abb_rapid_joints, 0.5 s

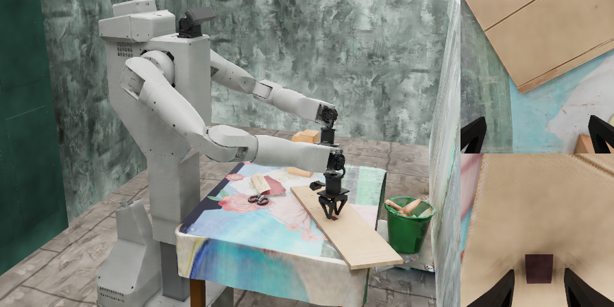R joints -65 -18 83 59 29 17 74, 704 -34 34, 6 -3 -100, 50 87 1, 44. L joints 41 53 -50 -93 -12 37 79, 588 271 105, 3 -20 -98, -99 -14 -1, 90. Torso joints -283. Base. Head 0 54. Camera 1072 -1708 883, -40 85 -34, 90 43 0
T_ROB_R: MoveAbsJ [-64.6,-18.4,83.2,58.7,28.8,17.1,73.8], vmax, fine, tool0;
T_ROB_R: g_MoveTo 44.4;
T_ROB_L: MoveAbsJ [40.8,52.7,-50.4,-92.6,-11.8,36.8,78.6], vmax, fine, tool0;
T_ROB_L: g_MoveTo 90.0;
Set_torso [-283.4];
Set_base [0.0,0.0,0.0];
Set_head [0.0,53.9];

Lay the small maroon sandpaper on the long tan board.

T_ROB_R: MoveAbsJ [-66.1,-22.6,81.7,67.9,26.4,14.1,79.2], vmax, fine, tool0;
T_ROB_R: g_MoveTo 61.3;
T_ROB_L: g_MoveTo 89.2;
